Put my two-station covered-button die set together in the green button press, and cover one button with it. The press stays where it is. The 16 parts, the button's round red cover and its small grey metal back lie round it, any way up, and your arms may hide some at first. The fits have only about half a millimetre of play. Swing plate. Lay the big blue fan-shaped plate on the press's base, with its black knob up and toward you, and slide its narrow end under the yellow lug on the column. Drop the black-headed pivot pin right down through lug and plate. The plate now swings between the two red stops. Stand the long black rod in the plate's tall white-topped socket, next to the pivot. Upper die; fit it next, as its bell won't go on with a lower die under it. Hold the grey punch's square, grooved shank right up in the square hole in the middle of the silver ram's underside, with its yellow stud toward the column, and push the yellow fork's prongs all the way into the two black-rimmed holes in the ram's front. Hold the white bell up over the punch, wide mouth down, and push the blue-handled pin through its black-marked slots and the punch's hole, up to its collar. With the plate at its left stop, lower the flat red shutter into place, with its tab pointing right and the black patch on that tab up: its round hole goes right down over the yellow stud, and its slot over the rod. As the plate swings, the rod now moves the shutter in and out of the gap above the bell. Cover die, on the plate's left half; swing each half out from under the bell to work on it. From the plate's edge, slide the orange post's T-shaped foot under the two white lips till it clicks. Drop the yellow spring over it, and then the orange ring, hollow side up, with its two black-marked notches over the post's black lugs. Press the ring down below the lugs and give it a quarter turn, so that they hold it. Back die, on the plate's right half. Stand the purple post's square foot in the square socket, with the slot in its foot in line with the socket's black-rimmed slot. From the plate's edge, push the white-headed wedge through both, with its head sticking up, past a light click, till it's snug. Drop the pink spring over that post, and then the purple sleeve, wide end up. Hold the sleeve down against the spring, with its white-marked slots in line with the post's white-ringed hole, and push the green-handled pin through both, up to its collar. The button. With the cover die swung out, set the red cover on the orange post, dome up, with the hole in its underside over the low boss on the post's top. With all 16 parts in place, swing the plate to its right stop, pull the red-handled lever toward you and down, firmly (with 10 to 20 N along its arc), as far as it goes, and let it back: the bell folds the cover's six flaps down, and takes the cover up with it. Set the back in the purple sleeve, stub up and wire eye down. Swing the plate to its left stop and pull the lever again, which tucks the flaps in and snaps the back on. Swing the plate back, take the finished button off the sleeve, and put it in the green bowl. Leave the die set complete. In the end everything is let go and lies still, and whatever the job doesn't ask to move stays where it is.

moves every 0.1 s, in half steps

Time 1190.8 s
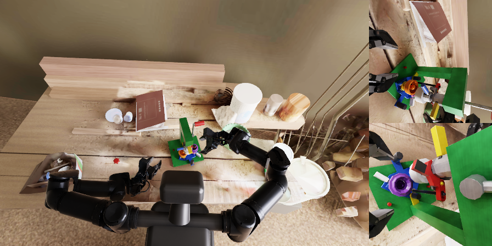C556 R536790398429571504506500600084e617718328 L471778368536542584592500461047e380713300

R560490489508484493460
R564496489507486491462
R564500489509484490481
R570506487510478488492
R564508489509482488500
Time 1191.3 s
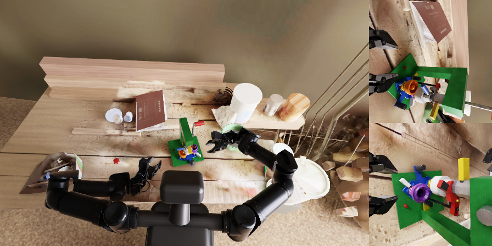C556 R551790394436576498488492599042e622715323 L471778368536542584592500461047e381714302

R562508490509482488500 L522512507507498502460
R569508486510478488500 L545524513518496502460
R564508489509484488500 L554528508516500503464
R564508489509484488500 L559530504511502502483
R567508486510478488500 L565522510511500502500
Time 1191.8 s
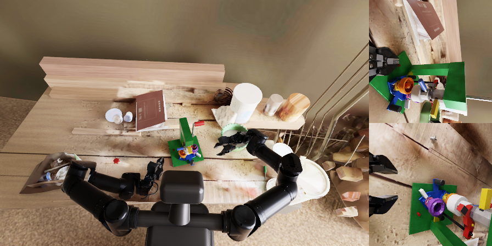C556 R566791390445583493468486594042e625714320 L481782371532531589593507464000e391721318

R562508490509482488500 L563518509509500501500
R562508490509482488500 L563512509506502500500
R570508487510478488500 L567508510506500500500
R564508489509484488500 L560506508
R564508489509484488500 L562508507504502499500
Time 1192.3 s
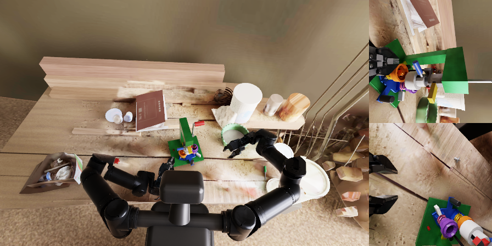C556 R581794387455589491449483585042e627713317 L496784374532526591593510465000e405730330

R567508486510478488500 L565508510504500501500e550542520
R564506489507482489500 L560506508e543540512
R562506490507482489500e502488499 L558506509504498499500
R568508488510480488500 L564508511506498500500
R562506490510482488500 L560506508
